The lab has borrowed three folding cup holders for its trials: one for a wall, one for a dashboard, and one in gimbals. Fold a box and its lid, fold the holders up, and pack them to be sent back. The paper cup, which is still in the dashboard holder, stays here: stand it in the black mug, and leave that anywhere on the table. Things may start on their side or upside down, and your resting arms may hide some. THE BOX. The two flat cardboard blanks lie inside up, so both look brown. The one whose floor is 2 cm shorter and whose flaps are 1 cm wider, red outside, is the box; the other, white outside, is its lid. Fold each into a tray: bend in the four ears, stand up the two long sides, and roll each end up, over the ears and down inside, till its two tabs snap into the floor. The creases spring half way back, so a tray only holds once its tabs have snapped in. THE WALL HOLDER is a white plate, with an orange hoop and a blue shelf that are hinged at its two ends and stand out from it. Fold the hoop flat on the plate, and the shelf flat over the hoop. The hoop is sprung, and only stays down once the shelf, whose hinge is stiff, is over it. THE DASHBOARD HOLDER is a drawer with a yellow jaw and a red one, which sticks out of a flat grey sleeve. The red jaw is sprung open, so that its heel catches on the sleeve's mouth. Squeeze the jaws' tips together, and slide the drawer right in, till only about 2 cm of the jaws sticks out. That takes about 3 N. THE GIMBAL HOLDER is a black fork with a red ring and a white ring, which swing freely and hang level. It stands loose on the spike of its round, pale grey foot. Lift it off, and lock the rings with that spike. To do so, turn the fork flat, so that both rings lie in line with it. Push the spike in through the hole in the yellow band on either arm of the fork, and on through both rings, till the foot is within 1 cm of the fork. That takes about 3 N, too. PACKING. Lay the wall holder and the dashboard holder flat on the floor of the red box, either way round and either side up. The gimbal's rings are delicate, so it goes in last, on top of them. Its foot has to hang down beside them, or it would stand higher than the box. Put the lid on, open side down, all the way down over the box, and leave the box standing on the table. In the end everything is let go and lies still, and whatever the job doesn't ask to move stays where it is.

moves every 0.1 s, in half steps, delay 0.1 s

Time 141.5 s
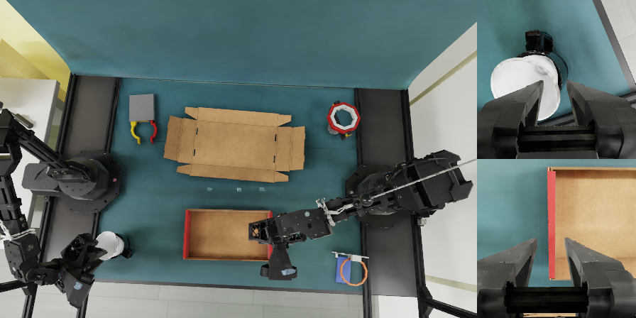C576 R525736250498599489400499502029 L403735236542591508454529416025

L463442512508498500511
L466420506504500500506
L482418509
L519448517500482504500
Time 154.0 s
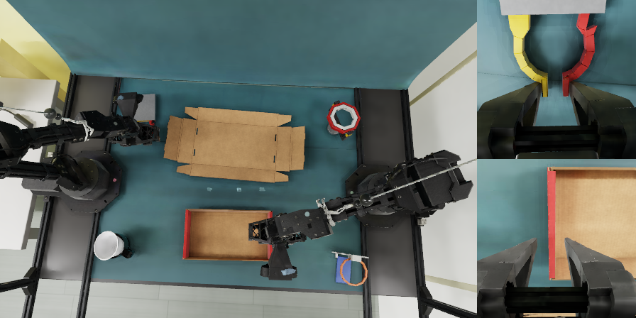C576 R525736250498599488400499503029 L418755330500599512600500504027

R506498500481530515500 L490452491
R506494498481528515500 L496432494
R506494498483524511500 L498432496
R506494496483524511500 L498430494
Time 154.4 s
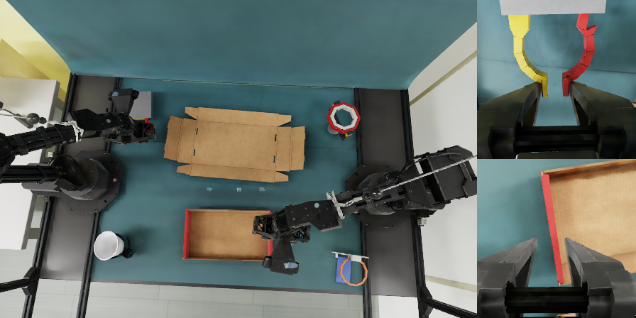C576 R526736250488597479402492518029 L417746329499599511600501505027

R506494498483524511500 L498426496
R506496498485524511500 L498430496
R506496498485524511505 L526444497500510498490
R506496498485526513505 L552458497502522494490
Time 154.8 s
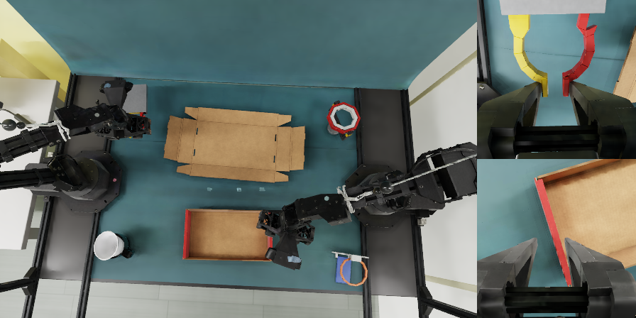C576 R527735249479594472406488532030 L417733329499599511600501504027

R504496498487524511500 L562466495502526494490
R506498498485526511500 L568470489502528494490
R506498498485526511500 L571470484502530494490
R504498500486524509500 L565474483502528496490
